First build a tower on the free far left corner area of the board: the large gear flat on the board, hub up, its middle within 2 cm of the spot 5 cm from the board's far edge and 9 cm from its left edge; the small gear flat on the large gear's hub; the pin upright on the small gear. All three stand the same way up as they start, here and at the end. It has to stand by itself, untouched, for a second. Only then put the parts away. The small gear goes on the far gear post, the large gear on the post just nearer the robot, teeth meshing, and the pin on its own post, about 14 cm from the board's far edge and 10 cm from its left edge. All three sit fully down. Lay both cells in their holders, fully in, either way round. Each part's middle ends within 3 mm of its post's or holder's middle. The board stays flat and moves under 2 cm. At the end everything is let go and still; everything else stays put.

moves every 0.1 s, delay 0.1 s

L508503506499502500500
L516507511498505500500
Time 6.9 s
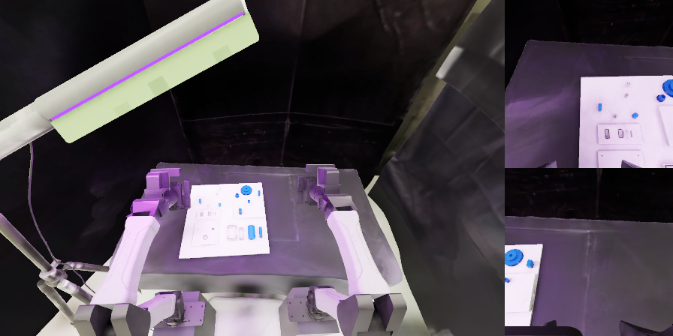C548 R559668363497566575600500503074 L434670358495567574600500507074

L526512519498507500500
L531519524496507500500
L530521523495505501500
L529521523495504501500
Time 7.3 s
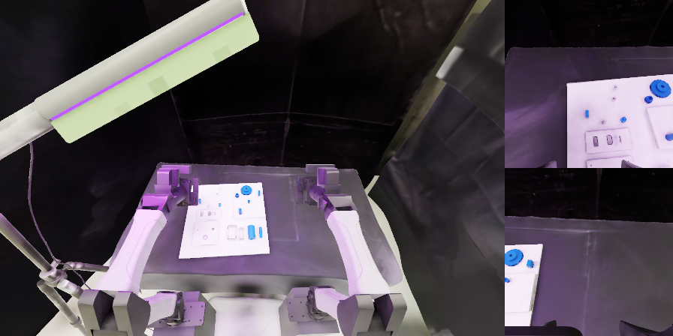C548 R559668363497566575600500503074 L443672364502567574600500498074

L529519524496504501500
L531519525496504501500
L522516518497502501500
L522517518496502501500
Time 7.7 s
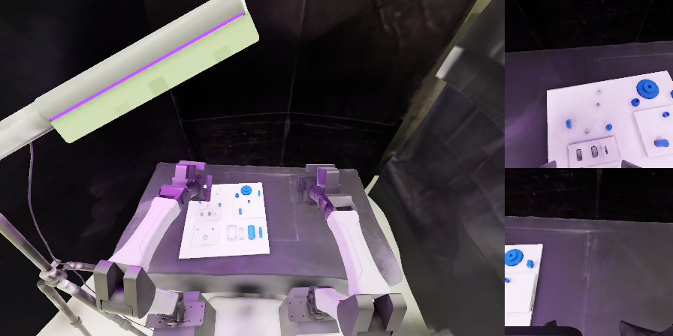C548 R559668363497566575600500503074 L453676371507569572600501490074

L525518520496503501500
L532520525496505501500
L524520517496503500500
L523520517496503500500
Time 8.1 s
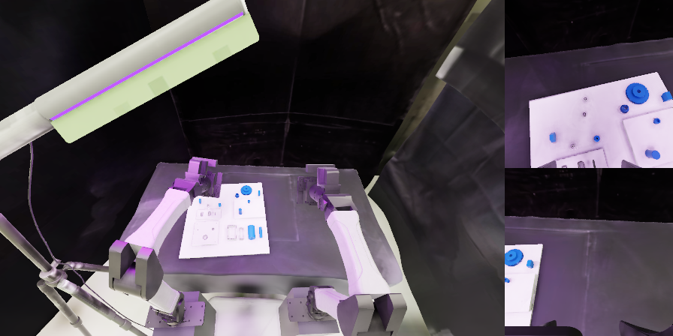C548 R559668363497566575600500503074 L461680378511570570599501484074

L526519520496504500500
L534521525496506501500
L527521516496504501500
L526522516496505501500
